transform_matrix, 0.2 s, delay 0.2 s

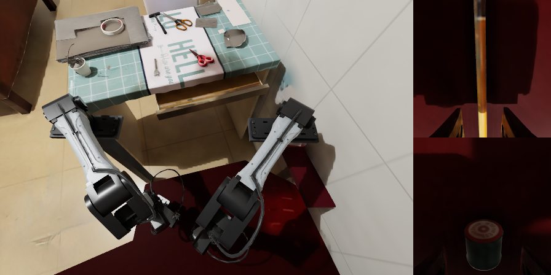R -272 -109 27, 2 -1 -100, 81 59 0, 58. L -220 125 28, -4 -8 -100, -89 46 -1, 33. Camera -284 -77 957, 43 1 -90, 2 -100 0
right matrix: -0.587 0.810 0.015 -0.272 0.809 0.587 -0.015 -0.109 -0.021 0.004 -1.000 0.027; gripper: 0.058
left matrix: -0.462 -0.886 -0.038 -0.220 -0.882 0.464 -0.084 0.125 0.092 -0.005 -0.996 0.028; gripper: 0.033

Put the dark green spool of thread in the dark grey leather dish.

right matrix: -0.587 0.810 0.003 -0.276 0.810 0.587 -0.005 -0.105 -0.006 0.000 -1.000 0.019; gripper: 0.057
left matrix: -0.458 -0.888 -0.041 -0.223 -0.884 0.460 -0.085 0.121 0.094 -0.003 -0.996 0.016
